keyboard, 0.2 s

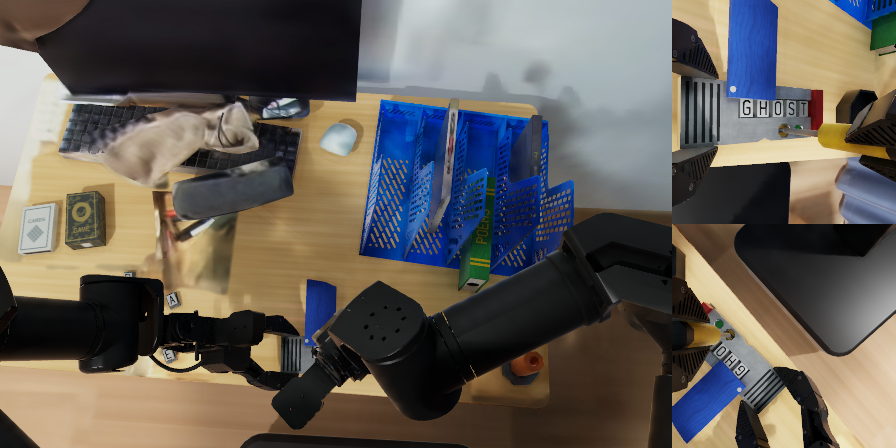R 16 937 115, 0 100 0, -71 0 70, 22. L -78 1054 135, 64 77 0, 0 0 -100, 64. Camera 1071, 0 94 34, 100 0 0

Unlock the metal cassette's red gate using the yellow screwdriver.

R> r2 q8 x22 L> x41
